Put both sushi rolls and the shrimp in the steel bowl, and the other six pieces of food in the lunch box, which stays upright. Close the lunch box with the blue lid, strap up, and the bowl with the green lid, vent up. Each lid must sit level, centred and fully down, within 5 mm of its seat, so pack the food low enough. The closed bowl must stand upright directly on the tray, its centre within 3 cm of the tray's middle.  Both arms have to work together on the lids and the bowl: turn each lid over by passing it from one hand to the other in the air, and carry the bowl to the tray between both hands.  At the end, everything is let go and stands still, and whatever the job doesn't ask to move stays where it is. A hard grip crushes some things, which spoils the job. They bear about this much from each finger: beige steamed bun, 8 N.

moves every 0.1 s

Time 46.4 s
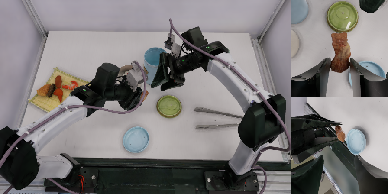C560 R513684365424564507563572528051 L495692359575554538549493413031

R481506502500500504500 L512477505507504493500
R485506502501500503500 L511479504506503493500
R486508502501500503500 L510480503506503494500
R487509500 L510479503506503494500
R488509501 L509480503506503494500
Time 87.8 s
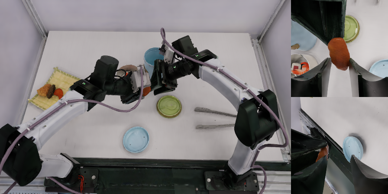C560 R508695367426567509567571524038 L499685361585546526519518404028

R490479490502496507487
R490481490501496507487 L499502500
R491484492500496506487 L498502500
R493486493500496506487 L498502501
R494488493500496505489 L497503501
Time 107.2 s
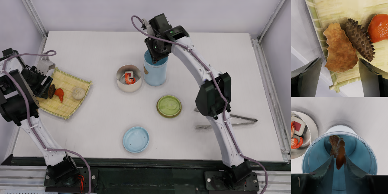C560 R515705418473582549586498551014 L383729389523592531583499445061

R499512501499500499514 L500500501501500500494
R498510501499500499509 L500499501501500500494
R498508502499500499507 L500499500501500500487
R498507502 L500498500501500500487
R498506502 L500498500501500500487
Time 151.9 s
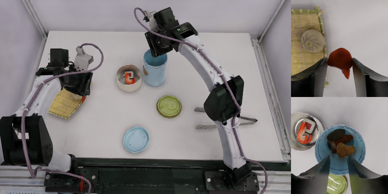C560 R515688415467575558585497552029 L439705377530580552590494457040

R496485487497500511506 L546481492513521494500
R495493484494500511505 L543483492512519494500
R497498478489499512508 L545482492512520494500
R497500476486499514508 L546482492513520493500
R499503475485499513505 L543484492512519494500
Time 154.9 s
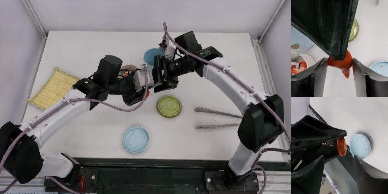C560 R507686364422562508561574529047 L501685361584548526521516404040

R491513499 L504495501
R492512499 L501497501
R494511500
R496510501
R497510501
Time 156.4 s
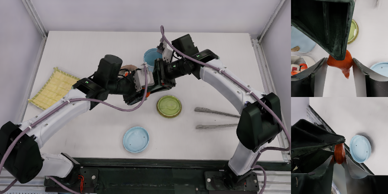C560 R505689364422562508561574528015 L501685361584548526520517403040

R499500499500500500495 L501498500
R499500499500500500492
R499500499500500500495
R500500499500500500495 L501498500
R500500499500500500504 L501499500
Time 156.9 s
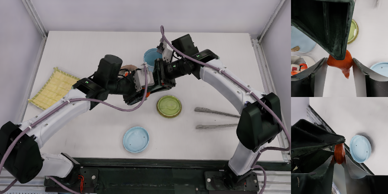C560 R505689364422562508561574528014 L501685361584548526520517403040

L501498501
L501498500
L501499500
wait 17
L501498500
L501498501
L501498501
L501498500
L501498501500500499520
L501498501500500499520
L500499501500500500516
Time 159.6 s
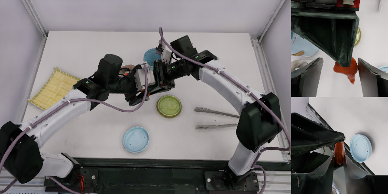C560 R504690363422562506561574528014 L503682362586543527520521404059

R502497504 L495507497496499503500
R503496506 L493512495494499504500
R502496506 L492512495494499505500
R501497505 L493512495494499504500
R505493506 L490514494495499504500
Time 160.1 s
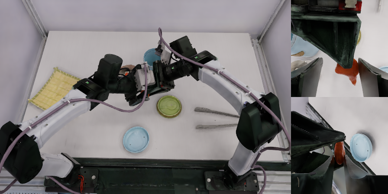C560 R504690362422562506561574528014 L503682362586544527520520404059

R509490508 L488515493496499503500
R514483514503501500500 L478520493496498503500
R517476518506500499500 L468526494496496503500
R514477523510499496500 L459529501495492503505
R511484526511498493500 L456529505494490503505
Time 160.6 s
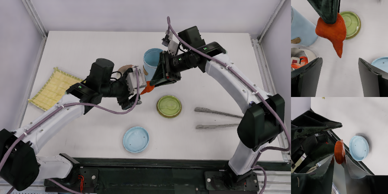C560 R509683368422562511562573529014 L496686361584546529524517404060

R508496524510498490500 L461525507494490503500
R508506527510500487500 L461524509493490503500
R509509529511501485500 L460524510493489504500
R508506532514502485500 L458524511492488504500
R507504534516502485500 L456525510491487504508
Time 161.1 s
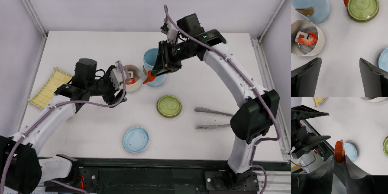C560 R511677378429567520569561539014 L478692367576549542542512410065

R507504534516502485500 L456525510491487504508
R506505534516502484500 L457526509491487504506
R506506536516502484500 L457528509490487504500
R505508535516502484500 L457530509489487504500
R505509534516502484500 L457532510488487504500
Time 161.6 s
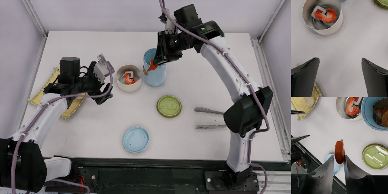C560 R514675390439571535577543546014 L462695374566554553558508419072

R505509534516502484500 L457532511488487503500
R505509535517502484500 L457529512489487503500
R504508536518502484500 L457525513490487503500
R504508537518502484500 L457522515491486504500
R502506539519502485500 L457518517492486504500
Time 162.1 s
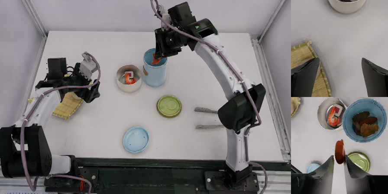C560 R516676399452574547583523550015 L446703379555561557572501431072

R501504541520502486500 L457516518493486504500
R501502534516501490500 L467513513495490504500
R500503530515501491500 L471514510494491504500
R499502527513501493500 L475513508495492504500
R498503526513501494500 L474512510495491503500
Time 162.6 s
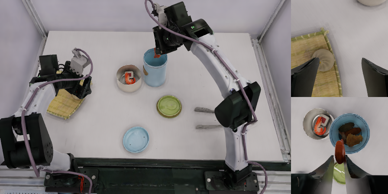C560 R517677406458572556585509552015 L436706383547564560579499439072

R497506523511501494500 L474512509495491503500
R497509521509501494500 L477511508495492503500
R497511518507501494500 L482509507496494503500
R497513516506501495500 L484509505496494502500
R497515514505501495500 L485509504496495502500
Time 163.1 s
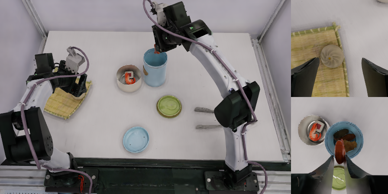C560 R518676410461569561585502552015 L430708385541567562583500445072

R497516513505501495500 L484509504496494502500
R497514512505501496500 L484509505496494502500
R496511512505501497500 L485509505496495502500
R497507511505500497500 L488508503496495501500
R497503511505500498500 L491507502496496501500
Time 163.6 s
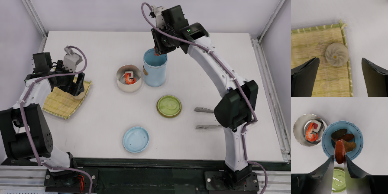C560 R518680410462569561585501552015 L427709387539568563585500447072

R497502510505500498500 L493506501496497501500
R497503509504501498500 L493506501496497501500
R498503509504501497500 L494507500496497501500
R498503509504501497500 L495508499497497500500
R497503508504501498500 L496506498497498500500
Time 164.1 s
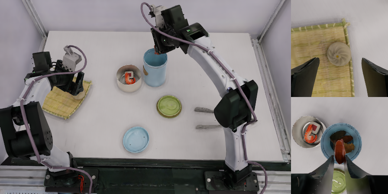C560 R518679411463568563586499552015 L426710387537569562586500449072

R497504506 L498503498
R499504504 L499502498
R500505502
R501505501
R501503500
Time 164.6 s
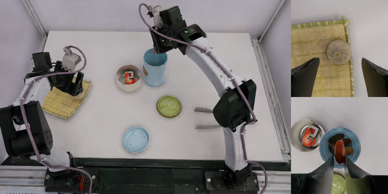C560 R517679413464567565586496551015 L425711387537570561587499450072

R501502499
hold
hold
hold
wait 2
R499500501499499500508 L501505501
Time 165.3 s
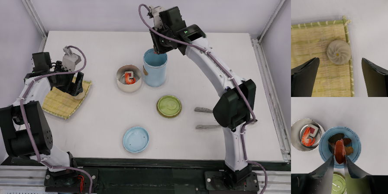C560 R517680413464567565586496551015 L425711387536570561587499450072

R497501503498499499500 L500510502
R496510505495499498500 L499523502
R495518506493500496500 L499535503
R498531502490500494500 L499542501
R500537497489500493500 L500541499
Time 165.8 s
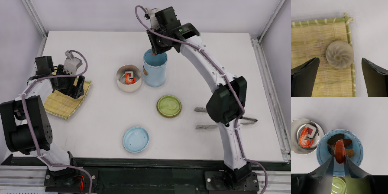C560 R515688416467572560586496552015 L425719387537571560587497450072

R503530495490500495500 L500528501
R502524496492500496500 L500519503504501501500
R501517497494500497500 L500514503504501501500
R500515498494500497500 L501514501503501500500
R501513498495500497500 L502516498
